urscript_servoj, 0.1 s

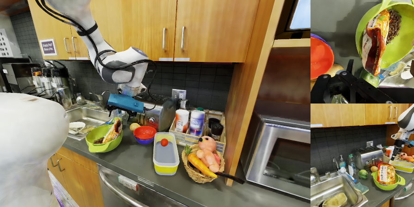R joints 29 -18 -21 -157 33 142 -56, 383 134 194, 2 44 -90, -62 71 34, 87. Camera 3 -319 469, 80 50 -33, 53 -84 1
servoj([0.5125, -0.3063, -0.3667, -2.7429, 0.5681, 2.4787, -0.9793])
rq_move(0)

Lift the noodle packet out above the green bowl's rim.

servoj([0.5334, -0.2836, -0.3742, -2.7331, 0.6093, 2.5080, -1.0257])
